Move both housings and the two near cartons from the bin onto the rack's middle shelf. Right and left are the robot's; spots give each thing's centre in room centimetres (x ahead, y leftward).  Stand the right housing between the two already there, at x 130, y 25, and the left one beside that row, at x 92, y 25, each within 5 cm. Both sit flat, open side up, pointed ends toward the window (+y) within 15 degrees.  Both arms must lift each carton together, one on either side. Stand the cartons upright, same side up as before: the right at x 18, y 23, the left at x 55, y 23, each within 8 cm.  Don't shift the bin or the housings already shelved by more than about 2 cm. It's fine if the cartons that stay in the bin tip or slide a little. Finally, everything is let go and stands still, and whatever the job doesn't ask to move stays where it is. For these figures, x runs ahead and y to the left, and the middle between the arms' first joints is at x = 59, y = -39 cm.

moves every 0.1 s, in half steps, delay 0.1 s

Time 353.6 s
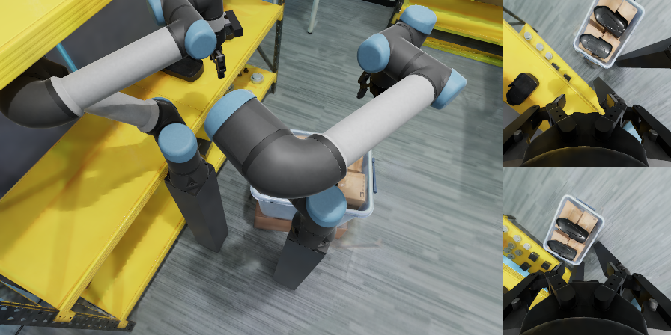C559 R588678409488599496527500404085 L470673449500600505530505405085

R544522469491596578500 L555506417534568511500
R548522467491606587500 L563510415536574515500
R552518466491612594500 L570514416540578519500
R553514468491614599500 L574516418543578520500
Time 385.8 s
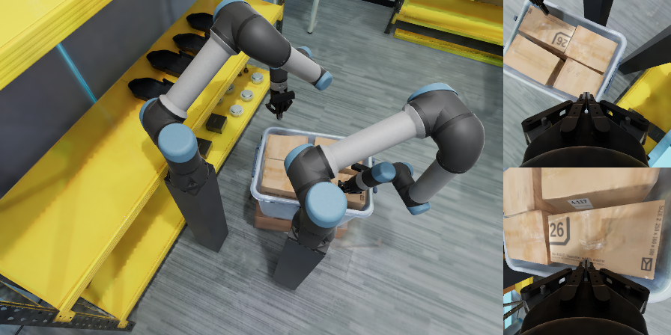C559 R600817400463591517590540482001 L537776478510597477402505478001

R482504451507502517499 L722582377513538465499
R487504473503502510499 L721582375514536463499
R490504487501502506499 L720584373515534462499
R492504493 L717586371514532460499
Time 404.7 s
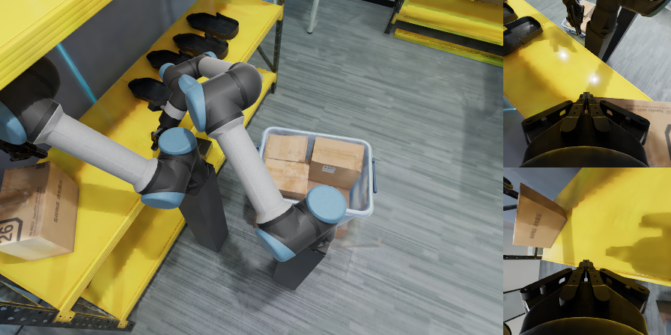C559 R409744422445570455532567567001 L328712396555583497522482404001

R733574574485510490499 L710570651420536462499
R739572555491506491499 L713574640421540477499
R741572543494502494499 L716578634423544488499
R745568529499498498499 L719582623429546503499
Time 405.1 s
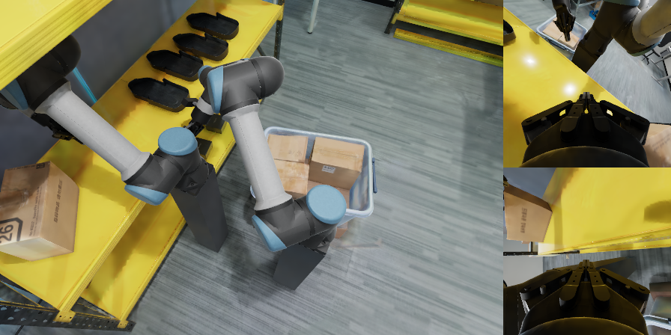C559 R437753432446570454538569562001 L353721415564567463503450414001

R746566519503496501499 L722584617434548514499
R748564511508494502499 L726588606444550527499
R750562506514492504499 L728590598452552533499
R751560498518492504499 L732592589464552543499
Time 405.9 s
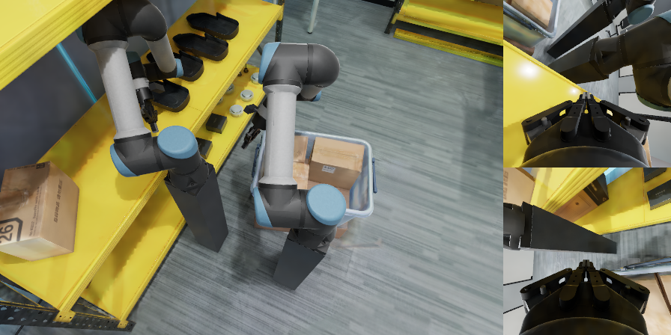C559 R497768434446574459533562571001 L407743440523557421492420440001

R745556476537488500499 L742608544522548545499
R741554474539488497499 L744610536533546539499
R738554471542488493499 L745612529542546534499
R734554469542488488499 L745614517549542526499
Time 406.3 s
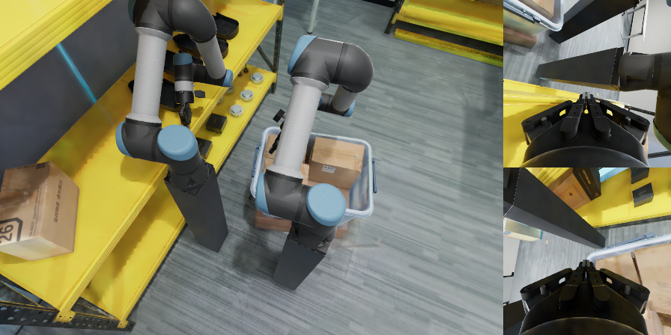C559 R526775432448580469529550581001 L436756446495566425494425434001

R730554466542488486499 L747616509552540519499
R725554464542488481499 L749616499554534511499
R722552464541488479499 L751616491557532503499
R717554462541486475499 L752616479556524494499
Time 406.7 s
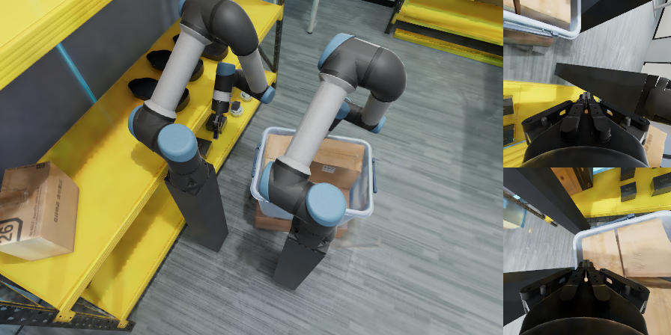C559 R554781429454587482527533590001 L465770448478580443488440421001

R713554460539486471499 L751616471555520488499
R706556459538486470499 L751616457551510481499
R702558457534486467499 L750614448545504475499
R691562456532486466499 L742614437536494471499
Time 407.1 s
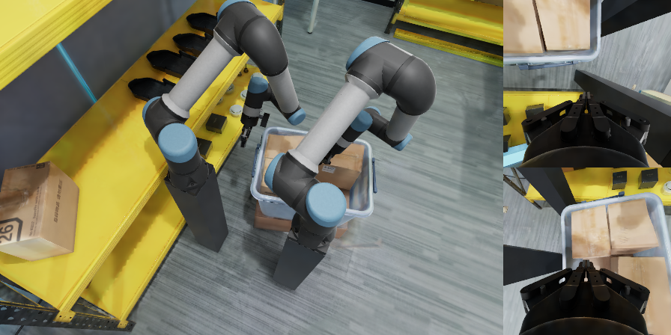C559 R579788425465594495525514596001 L495784445479591465480461410001

R682568456529486466499 L734614427527488467499
R659578460524488469499 L709618423514484467499
R637588463519490473499 L686620422504480466499
R596594472514492481499 L635614439499484473499
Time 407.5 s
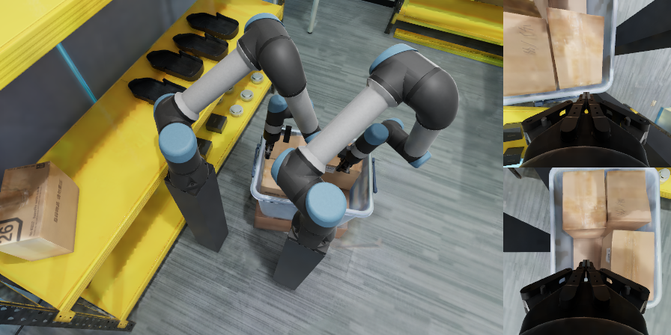C559 R601796420479598505520499598001 L522798437493596474480473406001

R564596479508494486499 L589606455497490481499
R534580488505496493499 L551582472497494490499
R516564491 L526562485
R504544495 L511540491
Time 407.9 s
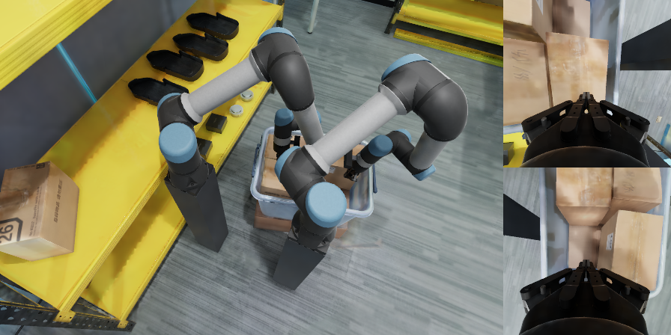C559 R608806418484598509518494598001 L532809432501596473483473405001

R500528496 L506524494
R498518497 L504512495
R496512497 L503506496
R496508497 L503502498
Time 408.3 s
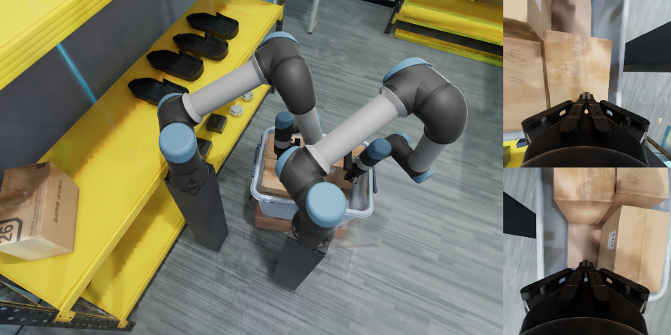C559 R609809418484598509518494598001 L532812432501596473483473405001

R496506497
R496506497
R498504497
hold
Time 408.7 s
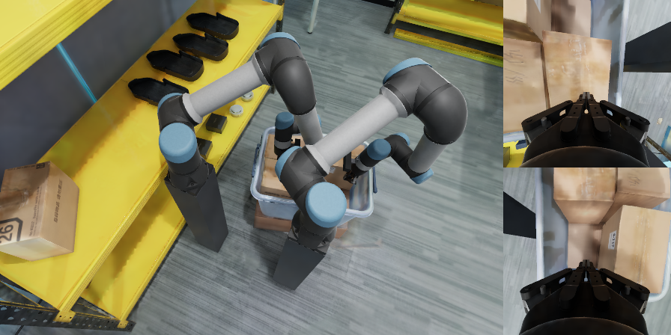C559 R608809418484598509518494598001 L533812432502596472483473405001

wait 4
L497516504
L498530508502502499499
L498544508
L497552506
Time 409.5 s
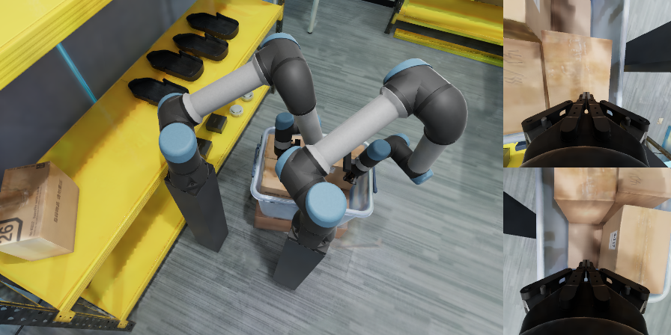C559 R608810417484598509518494598001 L533814432502596473482473405001

L498550505
L497548504
L499536503
L499526503
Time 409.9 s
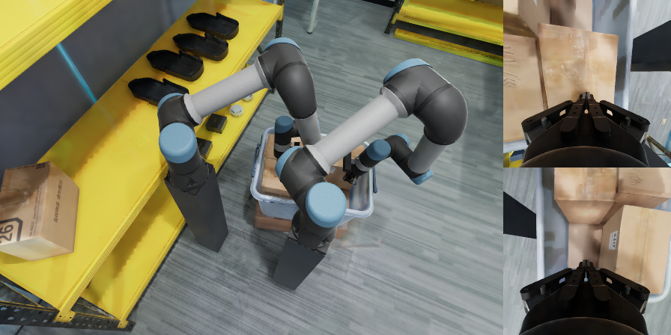C559 R608810417484598509518494598001 L533820432502596473481474405001

L510516501
L521510497
L532506496
L540504494
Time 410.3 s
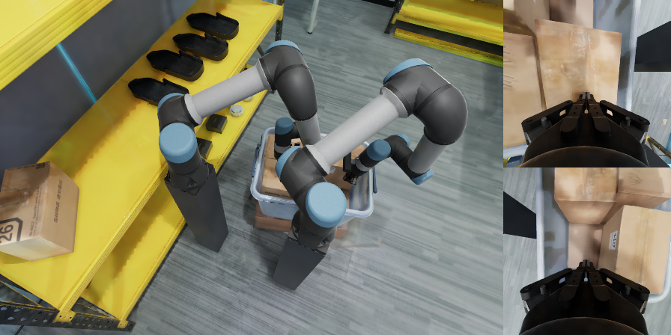C559 R608810417484598509518494598001 L534822432502596473482474405001

L536502494
L529502495
L519502497
L512500498
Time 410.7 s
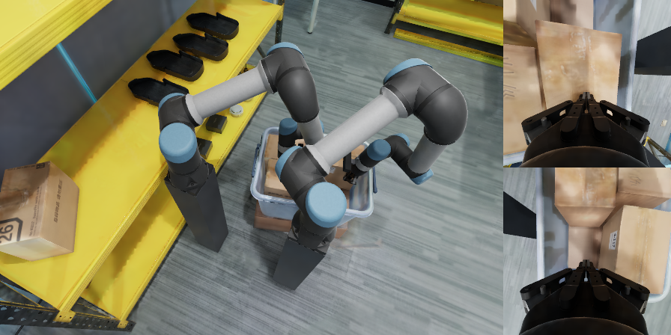C559 R608810417484598509518494598001 L538822431502596473482474405001

L506492499
L503484498
R492502502 L502474499
R484504504 L502466499
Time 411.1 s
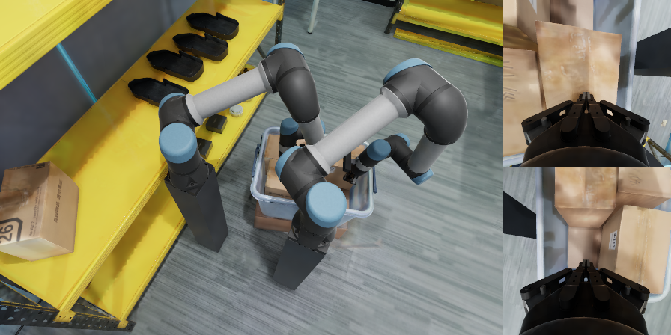C559 R608810417484598509518494598001 L539821431502596473482474405001

R462508510 L490454503
R441512512 L478446505
R414516518 L442458511503500498499
R391520522500502500499 L409472518506500494499
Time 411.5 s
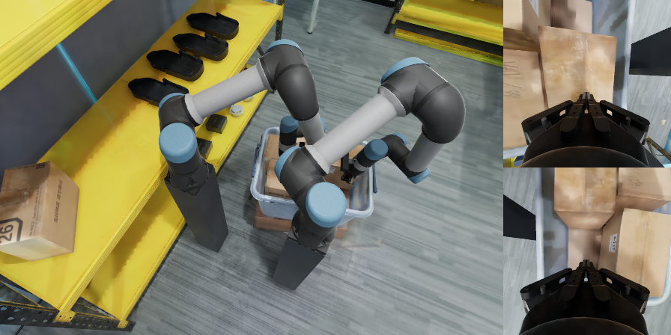C559 R604810418484598509518494598001 L537816431502596473481474405001

R377524525 L379488526510498492499
R366526526 L361500529511498491499
R371526523 L374502529510498492499
R379524521 L392504523508498493499
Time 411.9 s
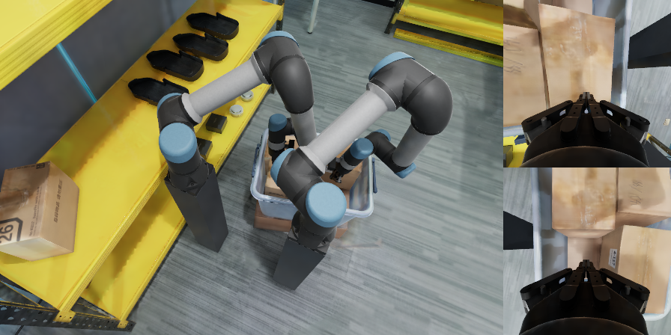C559 R590813422485598509519494598001 L523815434504597476481478404001

R403520515 L427500517506498494499
R423518510 L456500511
R448512506 L477498508
R466510501 L490498506
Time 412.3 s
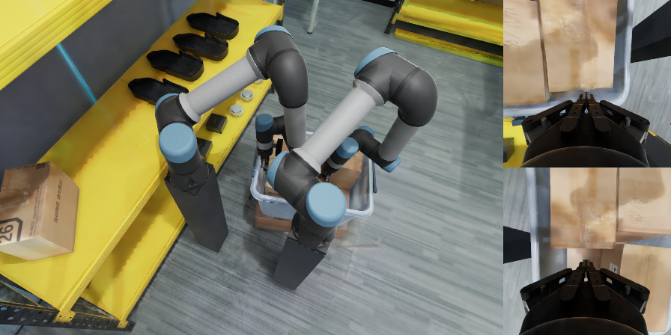C559 R579814424485598509519494598001 L514816436506597479481480404001

R478508498 L496496505
R486506499 L500496504
R489506497 L502496503
R492506498 L501498502
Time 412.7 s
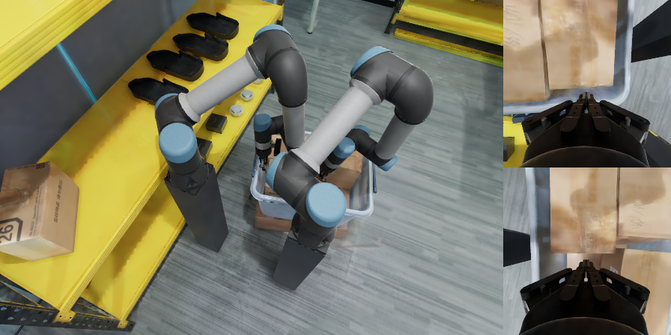C559 R577815424485598509519494598001 L513816436507598479481481404001

R494506497
R495504498
R497502499
hold
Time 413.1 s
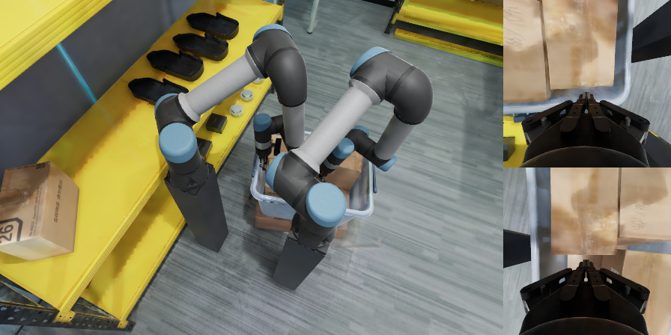C559 R576816424484598509519494598001 L514815436507598479481481404001

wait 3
R503506498 L497508499
R507512496 L495514498
R507524496 L495526498
R507532496 L496534497
R506542499 L497544499
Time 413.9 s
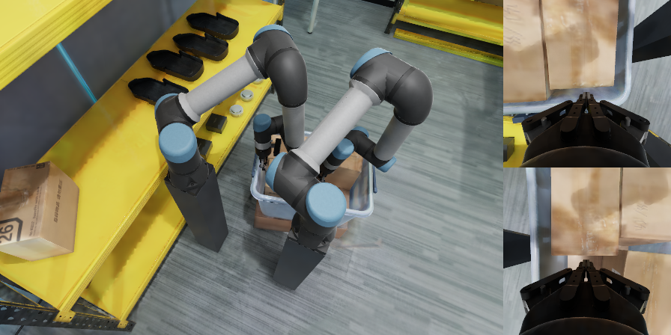C559 R577817423484598509519495598001 L513817436507598479481481404001

R504548500 L497550499
R504552500 L497554499
R504554500 L497556499
R503546501 L499550498
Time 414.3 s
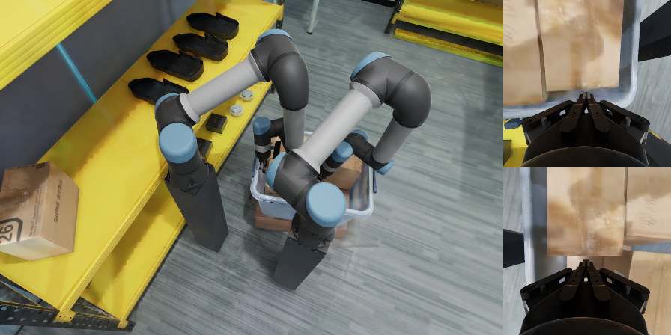C559 R577823423484598509519495598001 L513823436507598479481481404001

R503538501 L499542498
R497526502 L505530497
R489516504 L511520496
R486508503 L516512496
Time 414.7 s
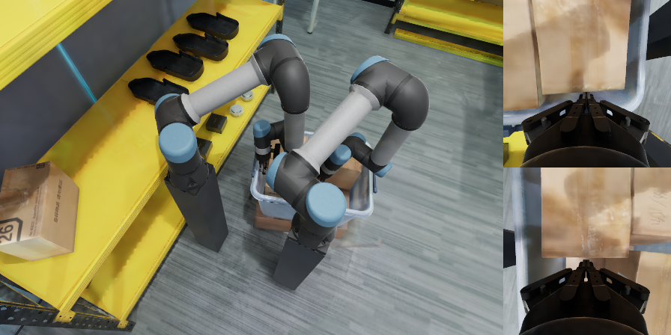C559 R576827423484598509519495598001 L514827436507598479482481404001

R484504504 L518508495
R488502502 L511504496
R490502503 L507504496
R492496502 L507498496
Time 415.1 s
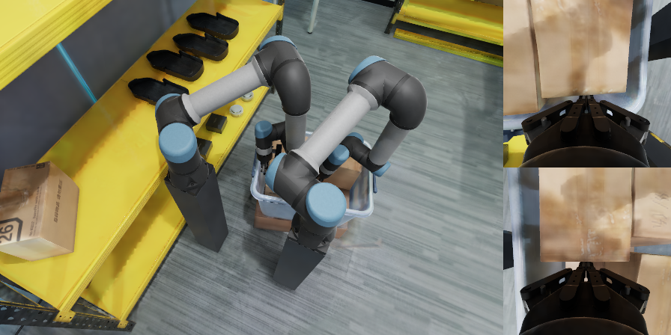C559 R575828424484598509519494598001 L515827436507598479482481404001

R494490501 L504494495
R496470500499500503499 L504474495
R496450500 L505454497
R496418500501500506499 L508420498
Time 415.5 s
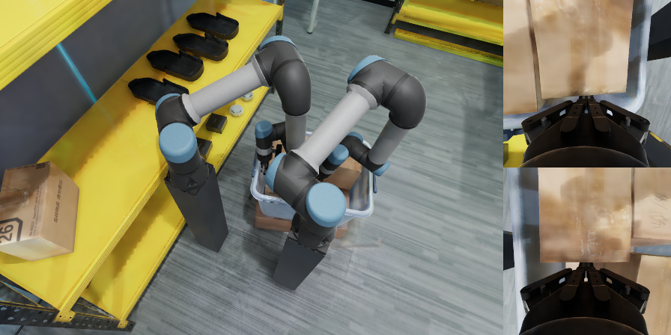C559 R575826424484598508519495598001 L515826436506598479482481404001

R496392500502500508499 L508394498
R497366499503500510499 L508368498
R497348499503500510499 L508350498
R497338499503500510499 L508338498
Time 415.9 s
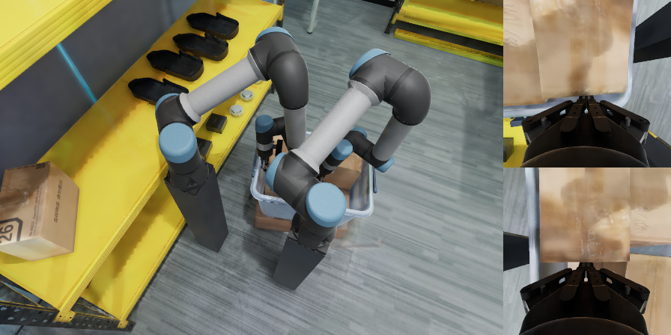C559 R575813424481598509519495598001 L515813436506598479482480404001

R497330499500500509499 L508332498
R496328500500500509499 L508330498
R496326500502500508499 L506328499
R496332500502500508499 L506336499
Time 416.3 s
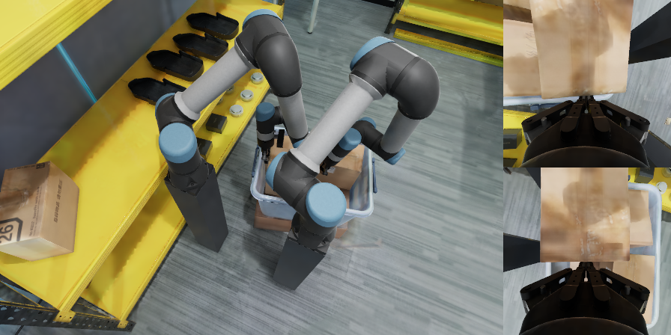C559 R575794424478597509519495598001 L515793436506598479482480404001

R496340500501500506499 L506342499
R495368498501500506499 L506370499
R495394498 L506396499
R495428498 L506430499
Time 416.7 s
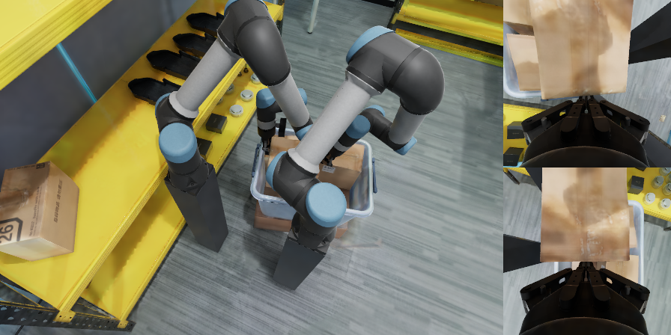C559 R575776424476597510519495598001 L515776436506598479482480404001

R496454497 L506456499
R497474499 L506476499
R497484499 L508488498
R496490500 L508494498
